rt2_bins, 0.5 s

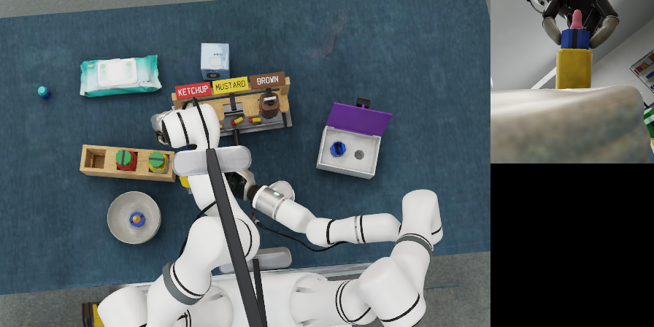R 299 114 217, 13 78 62, 78 31 -55, 44, tips -19 92 124, -34 134 145, -32 81 87, -42 81 67, -56 83 54. L 347 105 275, -55 -37 -74, 71 25 -66, 35, tips -3 94 121, 13 129 146, 18 80 84, 35 78 77, 50 82 63. Camera 63 27 1569, 18 -2 -98, -11 -99 0

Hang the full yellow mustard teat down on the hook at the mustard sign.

0 128 128 128 128 128 128 255 128 128 128 128 128 128 128 128 128 128 128 128 128 128 128 135 126 135 128 128 128 105 129 124 133 127 135 129 128 128 128 128 128 128 128 128 128
